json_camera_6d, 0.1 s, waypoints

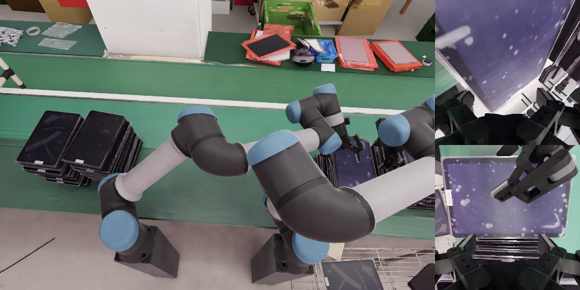R 583 38 874, -1 49 87, 12 -87 48, 85. L 486 66 927, 33 93 13, 77 -19 -61, 85. Camera 1025, 1 -54 -84
{"right": {"position": [0.583, 0.038, 0.874], "rotation": [-0.992, -0.111, 0.053, 0.123, -0.866, 0.485], "gripper": 0.085}, "left": {"position": [0.486, 0.066, 0.927], "rotation": [0.548, -0.302, 0.780, 0.769, -0.186, -0.612], "gripper": 0.085}}

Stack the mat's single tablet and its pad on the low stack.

{"right": {"position": [0.585, 0.027, 0.853], "rotation": [-0.991, -0.116, 0.059, 0.130, -0.866, 0.483], "gripper": 0.085}, "left": {"position": [0.487, 0.067, 0.926], "rotation": [0.548, -0.302, 0.780, 0.769, -0.184, -0.612], "gripper": 0.085}}
